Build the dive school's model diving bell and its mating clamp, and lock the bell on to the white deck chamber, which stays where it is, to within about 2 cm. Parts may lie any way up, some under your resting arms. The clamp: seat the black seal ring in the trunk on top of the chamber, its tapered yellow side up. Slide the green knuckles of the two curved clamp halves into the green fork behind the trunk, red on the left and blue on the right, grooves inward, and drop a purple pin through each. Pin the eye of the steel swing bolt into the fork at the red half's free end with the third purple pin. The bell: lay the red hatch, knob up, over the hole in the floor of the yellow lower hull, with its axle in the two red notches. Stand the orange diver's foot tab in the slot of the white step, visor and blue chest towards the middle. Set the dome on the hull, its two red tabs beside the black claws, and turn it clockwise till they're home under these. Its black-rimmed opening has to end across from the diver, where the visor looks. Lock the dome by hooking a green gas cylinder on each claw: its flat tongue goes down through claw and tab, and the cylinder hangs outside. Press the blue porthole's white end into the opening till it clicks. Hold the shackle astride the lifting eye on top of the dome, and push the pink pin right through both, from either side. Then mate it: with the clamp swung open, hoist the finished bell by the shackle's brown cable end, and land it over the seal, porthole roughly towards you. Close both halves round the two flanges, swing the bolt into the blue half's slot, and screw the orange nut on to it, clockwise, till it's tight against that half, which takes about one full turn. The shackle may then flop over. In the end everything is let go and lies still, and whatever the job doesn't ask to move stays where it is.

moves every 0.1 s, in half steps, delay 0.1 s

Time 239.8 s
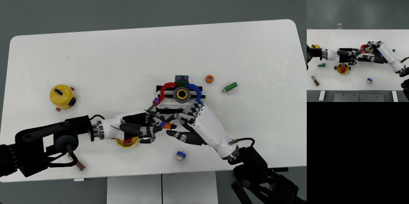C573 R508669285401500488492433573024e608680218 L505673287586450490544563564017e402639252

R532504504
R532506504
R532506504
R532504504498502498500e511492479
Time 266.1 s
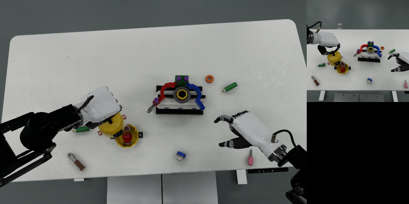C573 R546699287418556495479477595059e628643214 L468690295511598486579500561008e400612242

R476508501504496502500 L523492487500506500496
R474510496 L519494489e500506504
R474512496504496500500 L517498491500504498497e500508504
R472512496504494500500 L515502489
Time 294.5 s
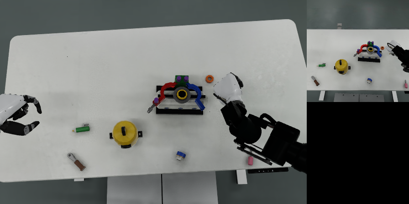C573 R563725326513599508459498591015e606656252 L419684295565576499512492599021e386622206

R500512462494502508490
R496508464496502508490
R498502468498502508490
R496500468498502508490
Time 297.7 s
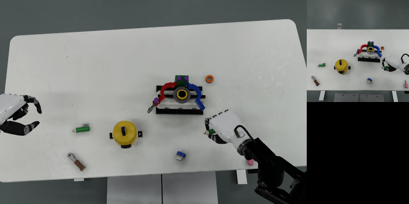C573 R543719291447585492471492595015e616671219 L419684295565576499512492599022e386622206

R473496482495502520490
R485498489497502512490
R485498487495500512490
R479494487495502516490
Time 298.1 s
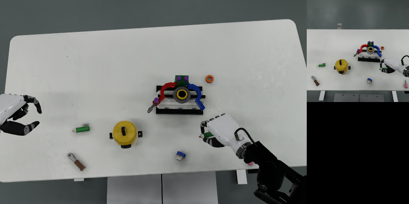C573 R539718288438578490473491596015e615672216 L419684295565576499512492599022e386622206

R475496484495502518490
R473496482495502520490
R485498489497502512490
R485500489495502512490
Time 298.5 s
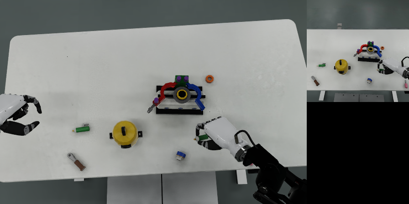C573 R534717285429570488475491597015e615674213 L419684295565576499512492599022e386622206

R479496487495502516490
R475496484495502518490
R475496484495502518490
R485498489495502512490
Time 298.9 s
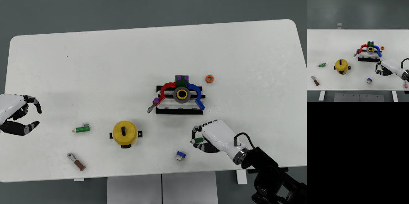C573 R529716283422561487477491597015e614675211 L419684295565576499512492599022e386622206

R485498489495502512490
R479496487495502516490
R475496484495504520490
R475496484495504520490
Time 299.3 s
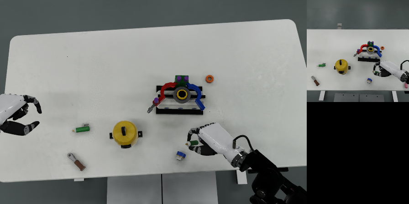C573 R526715281417554487479492598015e613676209 L419684295565576499512492599022e386622206

R485500487495502512490
R483500489495502512490
R477496489495502516490
R473496484495502520490
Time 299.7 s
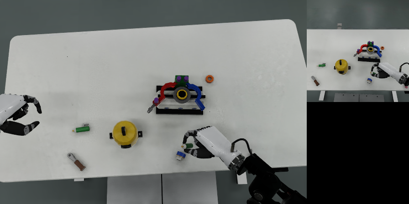C573 R522714278411543487482493598015e610678206 L419684295565576499512492599022e386622206

R475496486495502520490
R473496490493502520490
R470494496495502520490
R470494496495504520490
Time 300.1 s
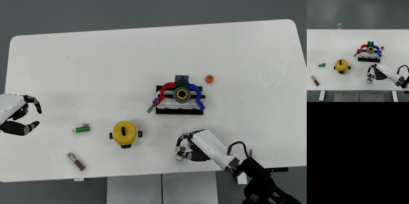C573 R516712277406530487484494598015e607681204 L419684295565576499512492599022e386622206

R470496496495504518490
R472496502495502518490
R471494510495502516490
R473494514497502514490
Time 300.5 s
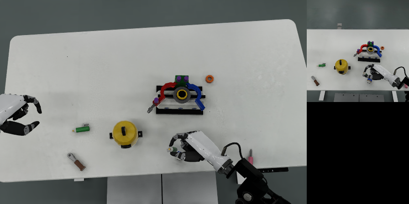C573 R511712277403518488487496599015e603685204 L419684295565576499512492599022e386622206

R471492514497502516490
R471494514497502516490
R479494511497502510490
R481494513497502510490
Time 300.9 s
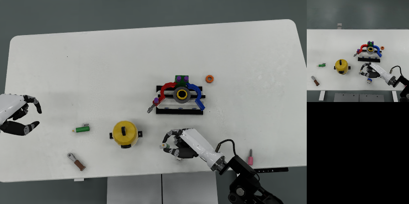C573 R506711279401510488488496599015e599687205 L419684295565576499512492599022e386622206

R479496517497502512490
R475494519497502512490
R475494519497500512490
R475492519499500512490
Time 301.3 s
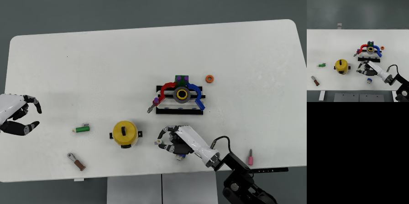C573 R502710283401501489489498599015e595690208 L419684295565576499512492599022e386622206

R475494519499502512490
R477494517497502510490
R479496515497500510490
R481498513497500510490
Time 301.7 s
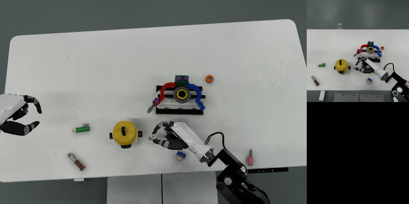C573 R498709286401494490490499600015e591692211 L419684295565576499512492599022e386622206

R483500513498502508490e495502522
R483498513500502508490e499500524
R489498513502500506490
R489500511500500506490
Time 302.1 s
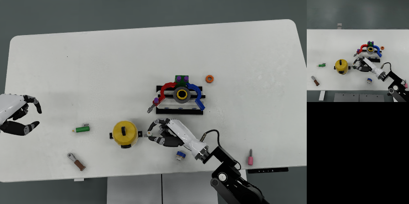C573 R495709288401489491491499600015e589693214 L419684295565576499512492599022e386622206

R487500509
R488498507498500504490
R490498507498500506490
R490500505e503496520
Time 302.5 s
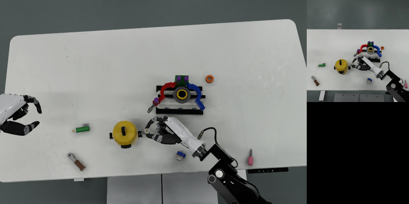C573 R493709290401486491491500600015e588693216 L419684295565576499512492599022e386622206

R494498504e509494521
R502502506
R502506504502502500490
R498508502
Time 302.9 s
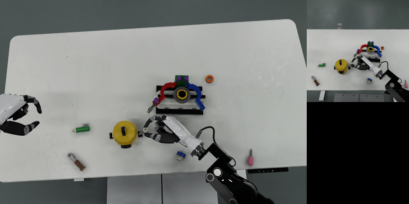C573 R492710291402485491491500600015e588692219 L419684295565576499512492599022e386622206

R496508500e505496512
R498508500498500502490e507494514
R502506506
R500506502
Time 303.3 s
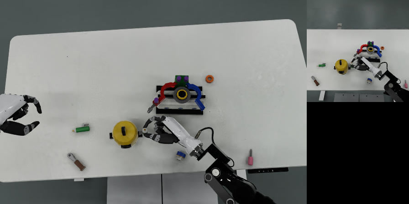C573 R492711291402484492492501600015e588692220 L419684295565576499512492599022e386622206

R498506500
R498506502
R498506502
R496506500e503496514
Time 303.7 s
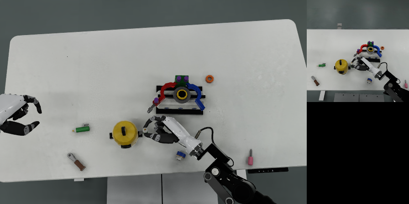C573 R492713292402484492492501600015e588692221 L419684295565576499512492599022e386622206

R496504500500500502490e505494516
R502500504
hold
hold
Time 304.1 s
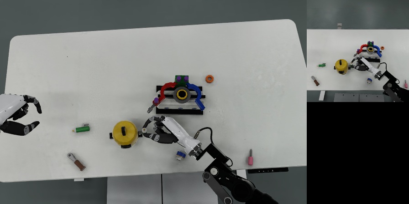C573 R491713291402483492492501600015e589692222 L419684295565576499512492599022e386622206

hold
R502502500502502502490
R502504500504502502490
R500508500
R500506500
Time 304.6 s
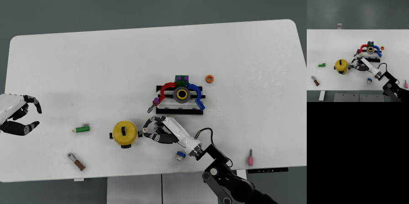C573 R492714292402482492492500600015e588692222 L419684295565576499512492599022e386622206

R500506500
R498506498
R498506498e505496512
R500506500e505494514
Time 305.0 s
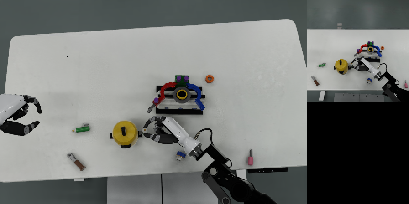C573 R491715291402482492492500600015e588692223 L419684295565576499512492599022e386622206

R504506506
R502506502
hold
hold
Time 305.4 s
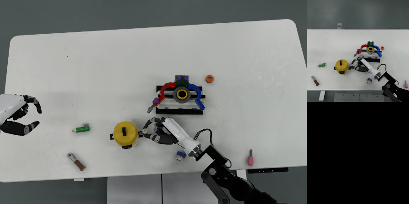C573 R492716291402482492492499600015e588691224 L419684295565576499512492599022e386622206

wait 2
R500502500
R500506500
R500508500
R500508500
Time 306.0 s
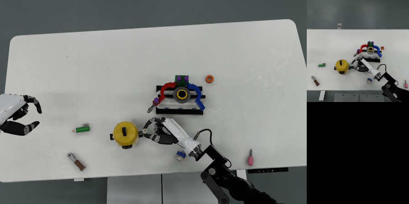C573 R492717291402482492492499600015e588691224 L419684295565576499512492599022e386622206

R500506500
R500506500
R500504500e503496510
Re505496510
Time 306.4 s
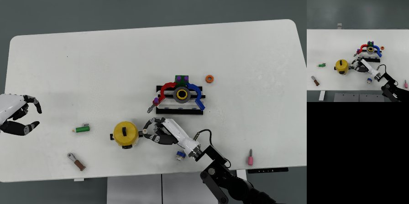C573 R491718291402482493492500600015e588692224 L419684295565576499512492599022e386622206

R502498504
hold
hold
R500500500500500500521
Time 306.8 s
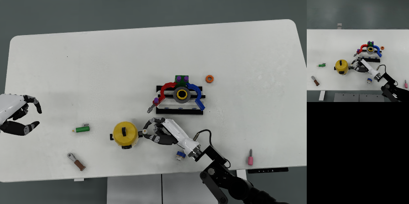C573 R491718291402482492492499600015e588691225 L419684295565576499512492599022e386622206

R500500500500500500521
R500500500500500500514
R500500500500500500505
hold
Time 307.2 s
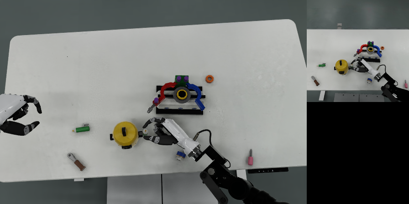C573 R491718291402482492492499600026e588691225 L419684295565576499512492599022e386622206

hold
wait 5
R506502500 L502510500498496500515
R512502501500500496500 L504522500498494500515
R516504501 L506532498498496500509
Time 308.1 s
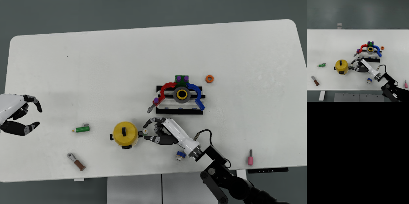C573 R492718292402482493493499600026e588691225 L419685295565576500510492599030e386622206

R516504501500498496500 L506534498496496500500
R516504501498498496500 L508534498
R516500501498500494500 L508532496496496500500
R516502501 L506532496496496500500
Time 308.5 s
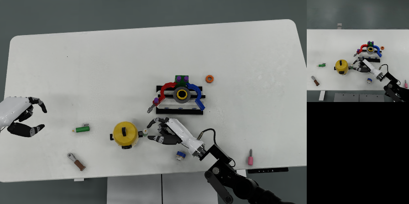C573 R496719292401486492492500600026e592689225 L420692296565576501506493600033e386621209

R516502501500500496500 L506530496498496500500
R518500495500500496500e520488503 L506532496498496500500
R521498491500500494500 L506534496496496500500
R524496493500500494500 L506534496496496502500
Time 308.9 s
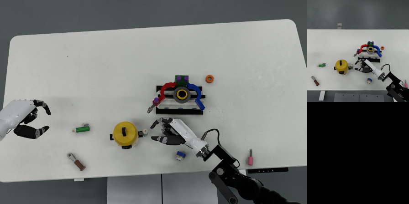C573 R498719291401488492492500600026e595688225 L421697296565576503503494600033e386620212

R524494493500500494500 L508532498496496502500
R523496491498502494500 L508532496496496500500
R523498489 L508534496496496500500
R525498489498500496500 L506534496496496500500
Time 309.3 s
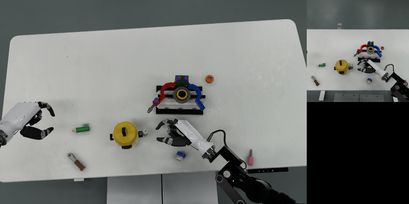C573 R503717289401492493493501600026e600685224 L422703296564576504499495600033e387620217

R523498489498500494500 L506532496496496500500
R523494489498502494500 L504532496
R523492485 L506534496496496502500
R525492483500502496500 L506534496496494500500
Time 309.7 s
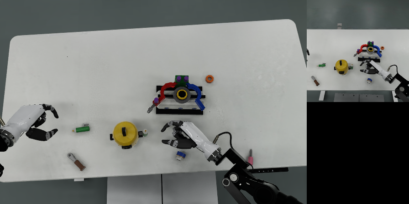C573 R507716287400495493493501600026e604682222 L423709296564577505496497600033e388620222

R525494483500502494500 L508534494
R527492486498502494500 L506534494496496500500
R527492486498502494500 L504534496496496502500
R525492485498502494500 L504534496496496502500
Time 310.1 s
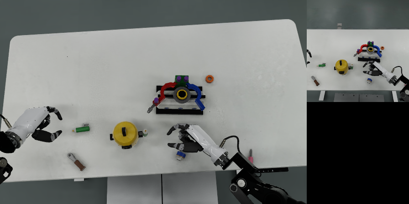C573 R512714284400499494494502600026e609679219 L425715296564576506493498600033e389622227

R523494485 L506532496
R525492487500502494500 L506530496496496500500
R527492490498502494500 L506528498
R529490492498502494500 L506528498498496500500
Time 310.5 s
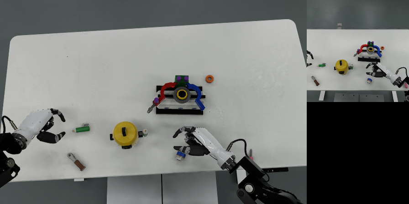C573 R517712282400502495496502600026e613675216 L425720296564577506490500600033e390624232

R529492492498502494500 L508528498
R529492490498502494500 L508528496498496500500
R529492490498502494500 L508528498
R529490492498502494500 L506528498496496502500
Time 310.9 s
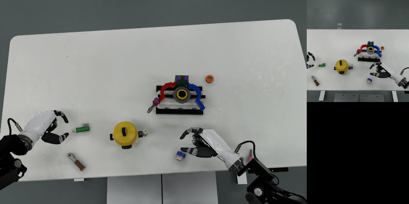C573 R522709280400506497497503600026e617670214 L427725296564577508488500599033e391627236

R524492493 L506524498
R524492495500502494500 L504512498
R526492498500502494500 L502504498e496508494
R530490500498502494500 Le494506492
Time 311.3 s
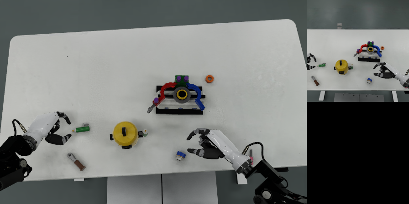C573 R527707280400509498498503600026e620665213 L428728296563577508487501599033e392629238

R530490500498500494500 L498504496
R528490500498500494500 L498504496
R528490500498502494500
R528492498498502494500
